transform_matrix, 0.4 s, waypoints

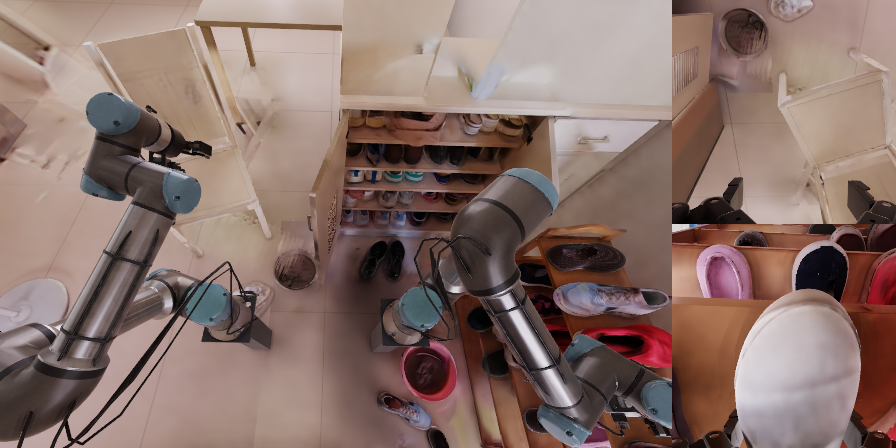R -213 -827 22, 3 -58 -82, 100 5 0, 79. L 374 362 217, 48 0 -88, 3 100 1, 88. Camera -199 -47 860, 48 -1 -87, 2 -100 2
right matrix: -0.040 0.999 0.025 -0.213 0.816 0.047 -0.576 -0.827 -0.576 -0.002 -0.817 0.022; gripper: 0.079
left matrix: -0.876 0.025 0.482 0.374 0.028 1.000 -0.001 0.362 -0.482 0.013 -0.876 0.217; gripper: 0.088

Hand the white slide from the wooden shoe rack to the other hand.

right matrix: -0.038 0.999 0.028 -0.213 0.818 0.047 -0.573 -0.820 -0.574 0.001 -0.819 0.059; gripper: 0.039
